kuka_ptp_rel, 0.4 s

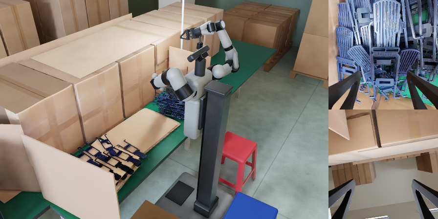R joints 36 83 121 -115 24 -70 -88, 285 -304 588, 88 6 -46, 2 98 18, 89. L joints -50 -26 -78 -51 -38 -8 -63, 369 -302 117, 3 -22 -97, -19 96 -23, 73. Camera -720 1282 1277, 49 -66 -56, -80 -60 0

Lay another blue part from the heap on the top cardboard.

L: PTP_REL {A1 2.95, A2 -3.88, A3 -0.76, A4 6.17, A5 -3.55, A6 -0.54, A7 0.16}
L: GRIP(66.4)
